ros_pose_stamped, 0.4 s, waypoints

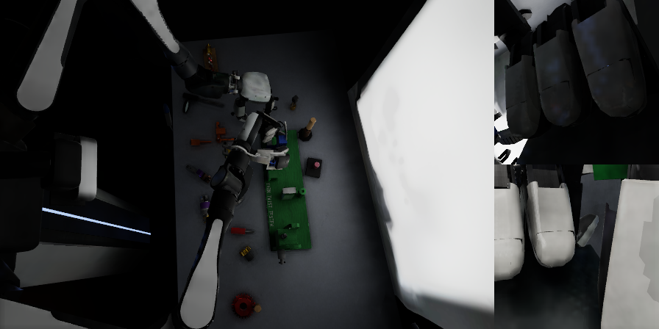R 494 158 98, 67 -5 -74, -6 -100 2, 22, tips 34 96 68, 35 47 74, 22 72 5, 35 72 -11, 50 70 -24. L 436 290 27, 14 -69 -71, 99 12 8, 52, tips 35 -110 74, 37 -33 76, 19 -71 12, 34 -70 -2, 41 -78 -26. Camera 358 -130 866, 3 29 -96, 99 -11 0
right_pose: {position: {x: 0.4943, y: 0.1582, z: 0.0982}, orientation: {x: 0.932, y: -0.025, z: 0.361, w: 0.018}}
right_gripper: {position: 0.0221}
right_thumb: {thumb_x: 0.0340, thumb_y: 0.0957, thumb_z: 0.0683}
right_index: {index_x: 0.0351, index_y: 0.0470, index_z: 0.0740}
right_middle: {middle_x: 0.0219, middle_y: 0.0722, middle_z: 0.0046}
right_ring: {ring_x: 0.0350, ring_y: 0.0723, ring_z: -0.0107}
right_little: {little_x: 0.0505, little_y: 0.0697, little_z: -0.0238}
left_pose: {position: {x: 0.4359, y: 0.2899, z: 0.0274}, orientation: {x: 0.625, y: 0.683, z: -0.221, w: 0.308}}
left_gripper: {position: 0.0515}
left_thumb: {thumb_x: 0.0349, thumb_y: -0.1102, thumb_z: 0.0742}
left_index: {index_x: 0.0367, index_y: -0.0329, index_z: 0.0762}
left_middle: {middle_x: 0.0194, middle_y: -0.0706, middle_z: 0.0119}
left_ring: {ring_x: 0.0343, ring_y: -0.0701, ring_z: -0.0023}
left_little: {little_x: 0.0410, little_y: -0.0780, little_z: -0.0263}

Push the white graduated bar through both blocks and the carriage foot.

right_pose: {position: {x: 0.4899, y: 0.1588, z: 0.0979}, orientation: {x: 0.932, y: -0.027, z: 0.362, w: 0.014}}
right_gripper: {position: 0.0000}
right_thumb: {thumb_x: 0.0343, thumb_y: 0.0957, thumb_z: 0.0681}
right_index: {index_x: 0.0351, index_y: 0.0469, index_z: 0.0740}
left_pose: {position: {x: 0.4381, y: 0.2912, z: 0.0290}, orientation: {x: 0.624, y: 0.687, z: -0.212, w: 0.306}}
left_gripper: {position: 0.0499}
left_thumb: {thumb_x: 0.0348, thumb_y: -0.1105, thumb_z: 0.0743}
left_index: {index_x: 0.0366, index_y: -0.0324, index_z: 0.0763}
